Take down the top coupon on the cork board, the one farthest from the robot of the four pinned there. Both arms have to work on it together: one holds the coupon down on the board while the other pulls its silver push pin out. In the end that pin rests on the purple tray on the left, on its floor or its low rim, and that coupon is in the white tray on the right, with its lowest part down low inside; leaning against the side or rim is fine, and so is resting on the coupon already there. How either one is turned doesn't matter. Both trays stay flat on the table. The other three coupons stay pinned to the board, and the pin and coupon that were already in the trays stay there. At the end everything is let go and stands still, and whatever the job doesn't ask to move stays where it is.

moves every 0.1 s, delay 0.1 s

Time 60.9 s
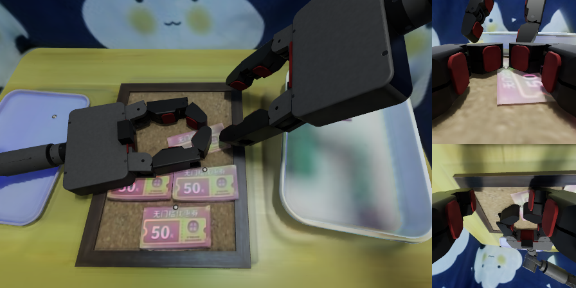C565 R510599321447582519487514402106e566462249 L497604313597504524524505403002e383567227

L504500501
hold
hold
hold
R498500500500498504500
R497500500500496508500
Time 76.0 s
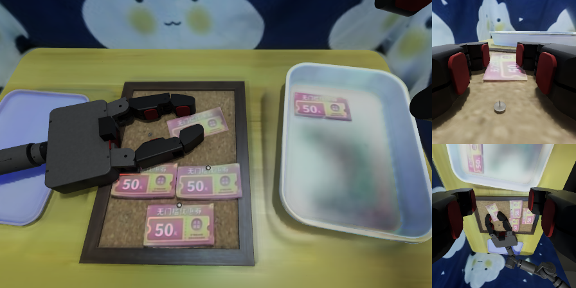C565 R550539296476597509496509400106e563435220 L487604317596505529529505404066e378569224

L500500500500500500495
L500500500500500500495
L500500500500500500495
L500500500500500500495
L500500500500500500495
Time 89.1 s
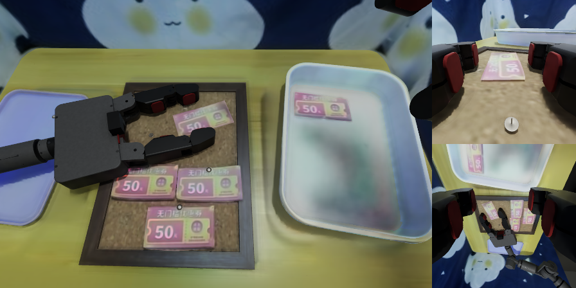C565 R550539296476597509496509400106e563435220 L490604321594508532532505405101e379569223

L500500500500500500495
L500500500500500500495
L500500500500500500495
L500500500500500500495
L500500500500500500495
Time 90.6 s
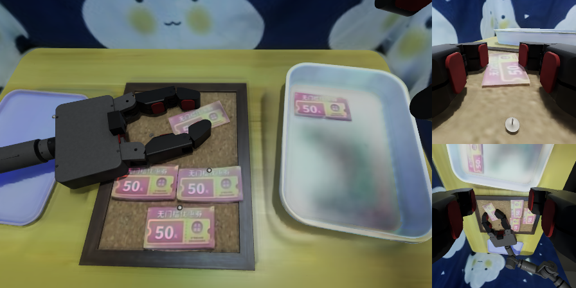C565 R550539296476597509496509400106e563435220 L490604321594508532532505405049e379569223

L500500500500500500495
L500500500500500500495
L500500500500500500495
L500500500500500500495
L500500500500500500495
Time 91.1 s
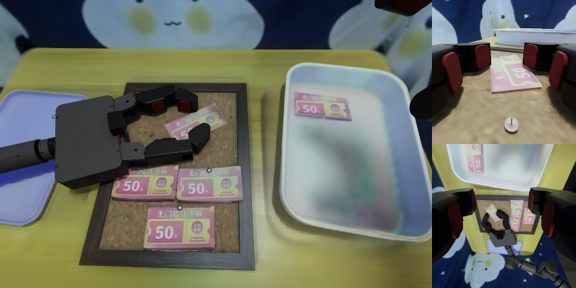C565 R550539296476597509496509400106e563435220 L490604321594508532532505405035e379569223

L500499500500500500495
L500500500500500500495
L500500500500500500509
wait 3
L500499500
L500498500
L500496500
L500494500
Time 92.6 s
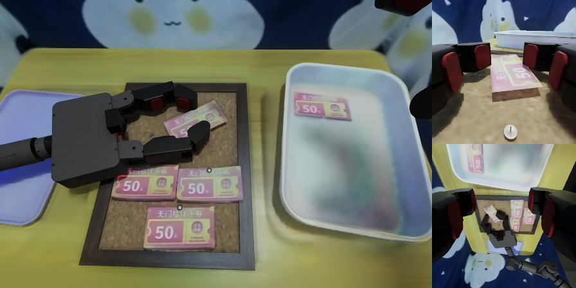C565 R550539296476597509496509400106e563435220 L491602321594507532532505405034e379570222

L502498500
hold
hold
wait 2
L503499500
L504499500
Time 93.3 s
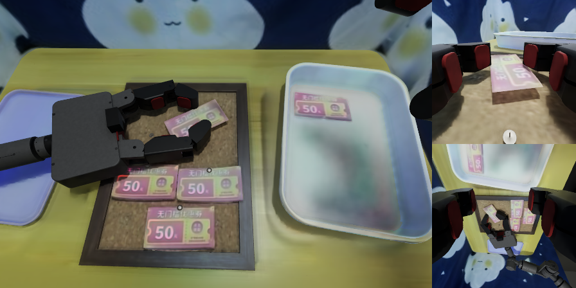C565 R550539296476597509496509400106e563435220 L491601321594507532532505405034e379570221

L507500500500500500495
L509501500500500500495
L512500500500500500495
L513500500500500500509
L514500500
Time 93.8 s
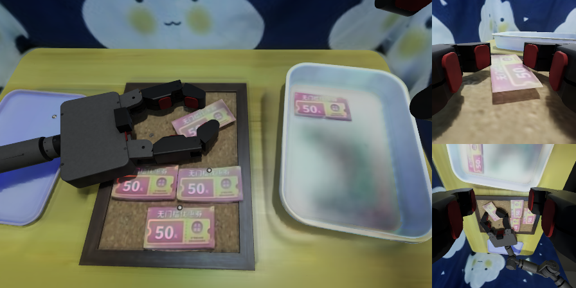C565 R550539296476597509496509400106e563435220 L496601321594507532532505405034e382570221

L514500500
L512501500
L510502500500500501500
L507503500
L505504500e498498504
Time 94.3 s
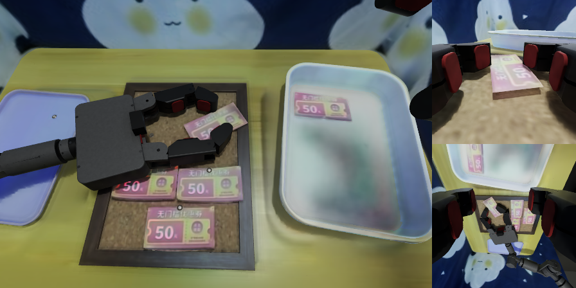C565 R550539296476597509496509400106e563435220 L502603320594508532532504405034e385570222

L503504500e496497504
L500504501
L500504501
L500504501500500501495
L500503501500500501495
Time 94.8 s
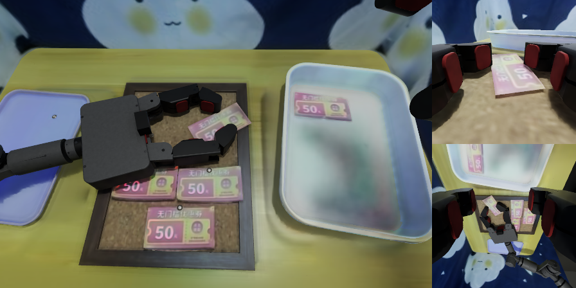C565 R550539296476597509496509400106e563435220 L504603320594508532532504405032e385569224

L499503500500500500495
L499503500501500500509
hold
hold
hold
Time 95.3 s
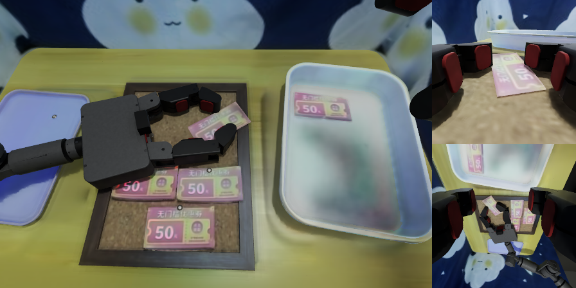C565 R550539296476597509496509400106e563435220 L504604321594507532532504405031e385568224

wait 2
L498501499500500500540
L496500499500500500540
L495501498500500501540
L495500498500500500540
L495501498500500500527
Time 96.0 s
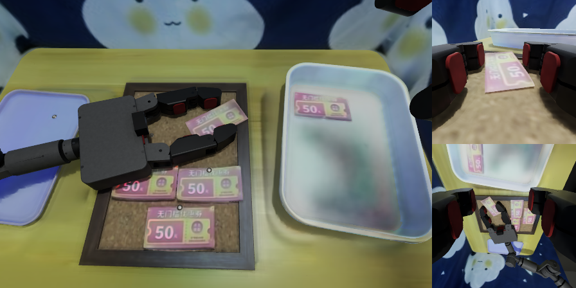C565 R550539296476597509496509400106e563435220 L502604320594508532532505405088e384569223

L496500499500500500509
L498501499
L499500500
L499500500
hold
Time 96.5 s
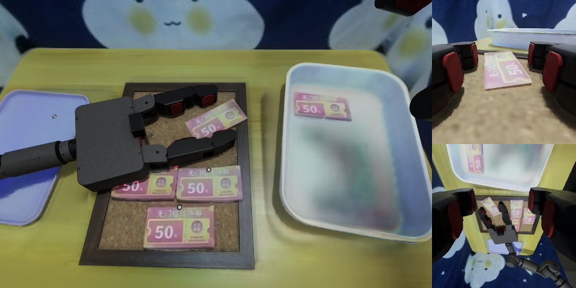C565 R550539296476597509496509400106e563435220 L501604319594508532532505405106e383570221

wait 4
L500496500
L499491500500498500500
L497493499500494500500
L495497497500491500500
L494500497500490500500
L494502497500490500500
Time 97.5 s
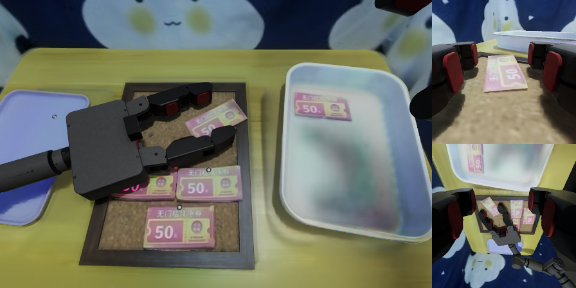C565 R550539296476597509496509400106e563435220 L499602319591508541541504409106e382574211

L496506497500493501500
L498507498500496501500e496503486
L499506499e495501496
L500505499
L500503500
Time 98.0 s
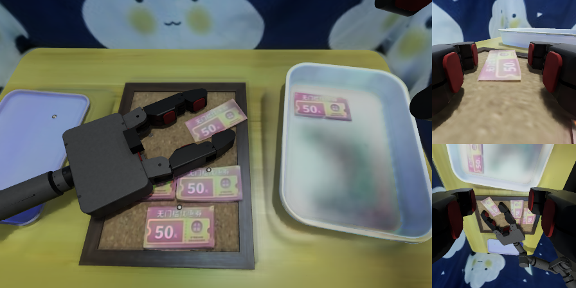C565 R550539296476597509496509400106e563435220 L498604318587509549549505413106e382577201

L500502500
hold
hold
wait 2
L500500500500500500495
L500500500500500500495
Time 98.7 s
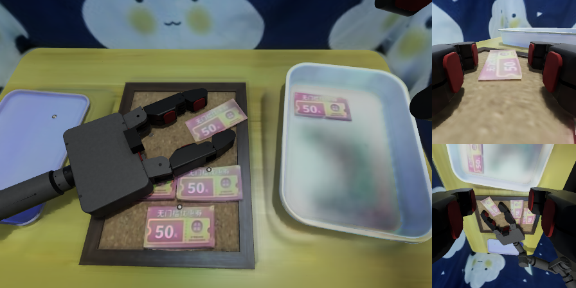C565 R550539296476597509496509400106e563435220 L498604318587509549548506413100e382577201

L500500500500500500495
L500501499500500500495
L500500500500500500495
L500500500500500500495
L500501500500500500495
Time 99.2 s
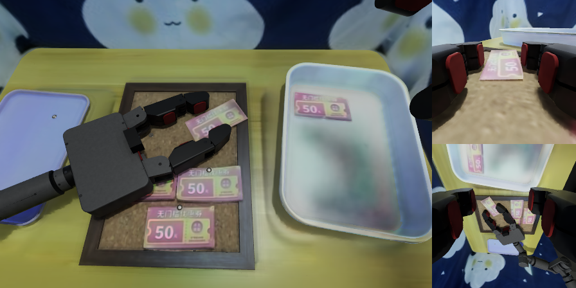C565 R550539296476597509496509400106e563435220 L498604318587508549549505413085e382577201

L500500500500500500495
L500500500500500500495
L500500500500500500495
L500500500500500500495
L500500500500500500495
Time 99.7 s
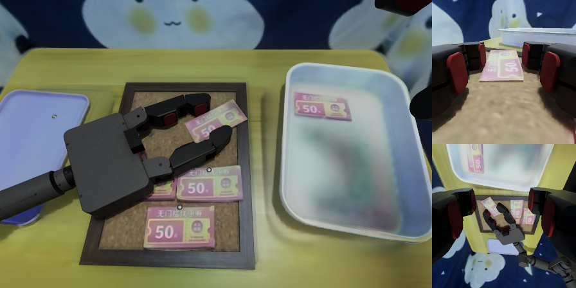C565 R550539296476597509496509400106e563435220 L498604318587508549549505413067e382577201

L500500500500500500495
L500500500500500500495
L500499500500500500495
L500500500500500500495
L500500500500500500495
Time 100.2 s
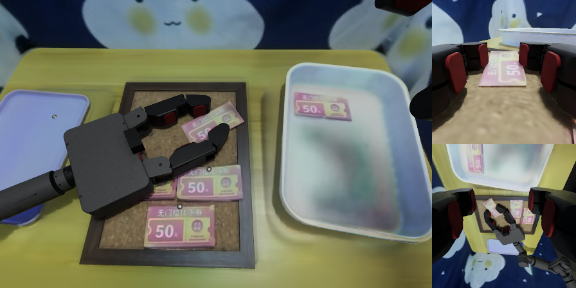C565 R550539296476597509496509400106e563435220 L498604318587508549549505413049e382577201

L500500500500500500495
L500500500500500500495
L500500500500500500495
L500500500500500500495
L501500500500500500495
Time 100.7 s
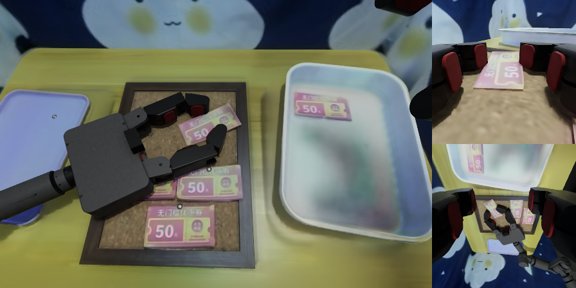C565 R550539296476597509496509400106e563435220 L498604318587509549549505413039e382577201

L500500500500500500509
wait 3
L500499500
L500497500
L500496500
L500495500
L502495501
L503495501
L503494501500500500495
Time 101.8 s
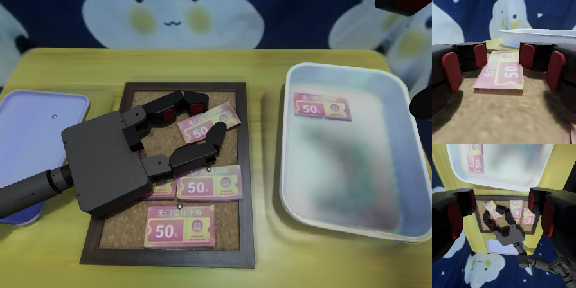C565 R550539296476597509496509400106e563435220 L498603318587509549549505413038e381577201

L503496501500500500495
L502498501500500500495
L501499501500500500509e494499502
Le494499501
hold
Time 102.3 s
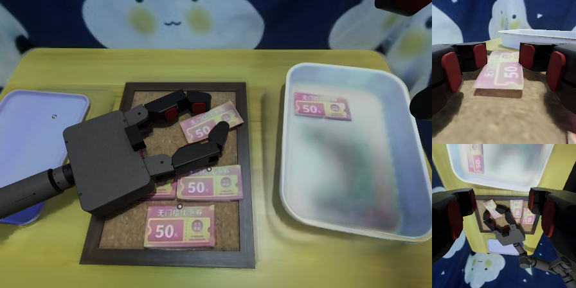C565 R550539296476597509496509400106e563435220 L499602318587509549549504413038e380577201

hold
hold
L501498499
L502496500
L503494500
L504492500
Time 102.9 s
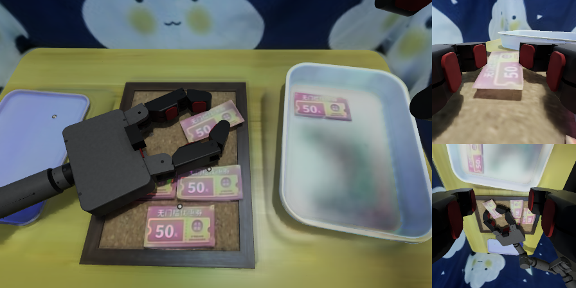C565 R550539296476597509496509400106e563435220 L500600318587509549549504413037e380577202

L506489501499500501500
L507488501499501502500
L508486500500501503500
L509484500
L512484500499501502500
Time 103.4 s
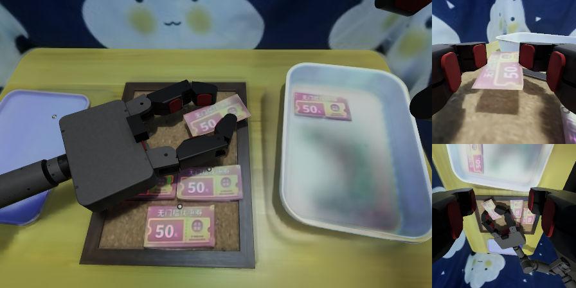C565 R550539296476597509496509400106e563435220 L503595318587512548548504412037e378576204

L516483498498501503495e499496512
L520484497499501504495
L522486495499502505495
L525489493498502505509
L527490492499502505500
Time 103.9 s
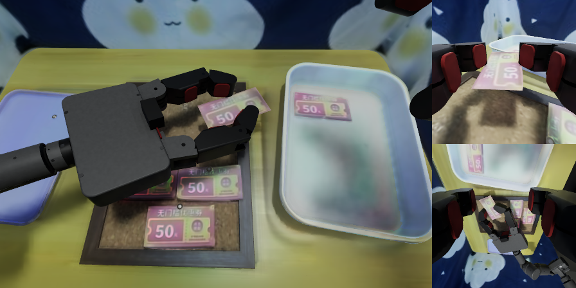C565 R550539296476597509496509400106e563435220 L514586316587520545545504411037e382574209

L527493491499502505500
L527495490498502505500
L527496491498502504500e513492515
L528496491498502504500e510491517
L527497490499502505500
